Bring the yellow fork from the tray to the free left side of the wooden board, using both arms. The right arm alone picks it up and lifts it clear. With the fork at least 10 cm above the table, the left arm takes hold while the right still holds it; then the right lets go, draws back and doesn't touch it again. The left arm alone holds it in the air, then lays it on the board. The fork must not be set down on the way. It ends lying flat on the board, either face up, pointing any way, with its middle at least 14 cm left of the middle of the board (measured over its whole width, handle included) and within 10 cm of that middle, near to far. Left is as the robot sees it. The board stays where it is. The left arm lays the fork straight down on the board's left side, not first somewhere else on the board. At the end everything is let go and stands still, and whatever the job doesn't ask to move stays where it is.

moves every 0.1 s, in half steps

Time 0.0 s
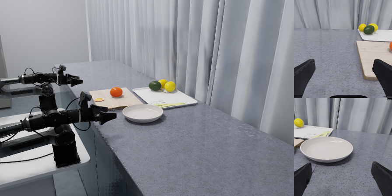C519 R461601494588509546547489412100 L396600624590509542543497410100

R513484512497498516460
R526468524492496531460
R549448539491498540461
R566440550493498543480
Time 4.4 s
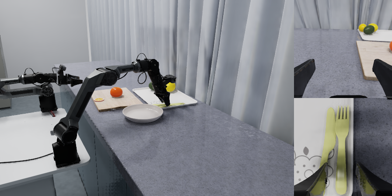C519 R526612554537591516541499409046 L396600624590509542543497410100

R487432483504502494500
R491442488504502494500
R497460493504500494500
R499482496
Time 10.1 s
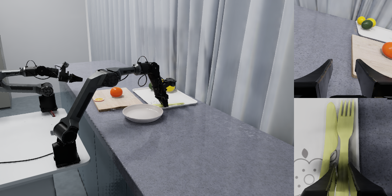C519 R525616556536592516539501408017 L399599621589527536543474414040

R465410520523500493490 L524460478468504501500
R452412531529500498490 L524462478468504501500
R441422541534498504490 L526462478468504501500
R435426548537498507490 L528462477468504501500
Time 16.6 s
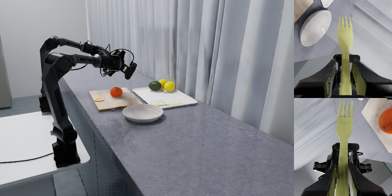C519 R462565573494525597448582475017 L465570575569527433555421525028

L517504494
L515502494
L515502494
L512502498
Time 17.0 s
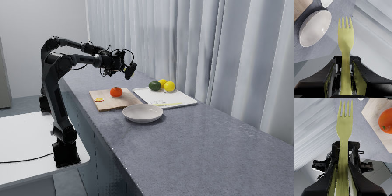C519 R462565573494525597449582475017 L467571573569527433556421525028

L509500501
L507500502
L507498502
L507498502
L505500502
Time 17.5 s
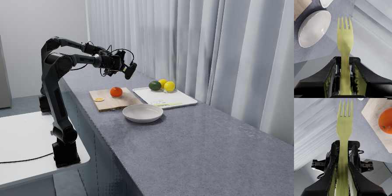C519 R462565573494525597449582475017 L467571573569527433555420525028

L503500503
hold
hold
hold
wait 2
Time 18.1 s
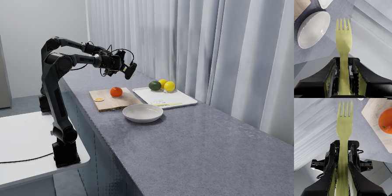C519 R462565573494525597449582475017 L468571573569527433555420525028

L500502500500500500471
L500500500500500500471
L500500500500500500484
L500500500500500500484
L500500500500500500484
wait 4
R500500500500500500529
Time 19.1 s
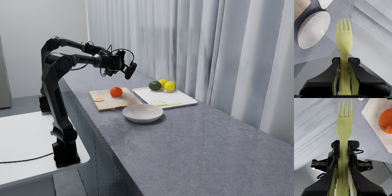C519 R462565573494525597449582476020 L468571573569527433555420524017

R500500500500500500529
R500500500500500500522
hold
hold
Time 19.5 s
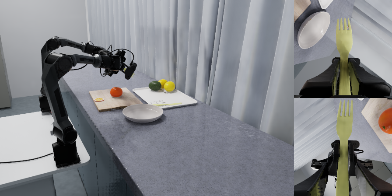C519 R462565573494525597449582476045 L468571573569527433555420524017

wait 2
R502496482
R504494464
R507490438 L495496504506504498490
R506488419 L491494505511508496490
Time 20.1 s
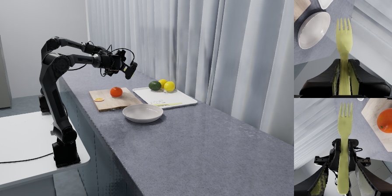C519 R463564567494525597449583476045 L468570573569528433554419523017

R503492428 L489492506511508496490
R504496426 L481494511518512496490
R507500421 L475496518524516495490
R506504430 L475494518524514495490
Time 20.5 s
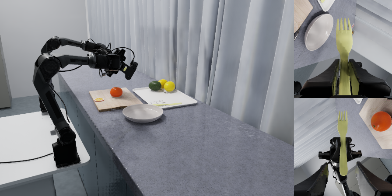C519 R463561554494524597450583476045 L466570575565533432553416509017

R503506441 L471500524529514498490
R506508447 L469506531536514499490
R506508464 L464510541543514501490
R504508482 L462516546546512502490
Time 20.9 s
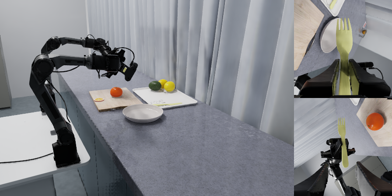C519 R464560547494525597450583475045 L461572580558547434552416487017

R504510494 L465524554546508504490
R506510498500502506500 L469528559546504504490
R506510498500502506500 L473532564548502503490
R504508499 L476534567549500505490
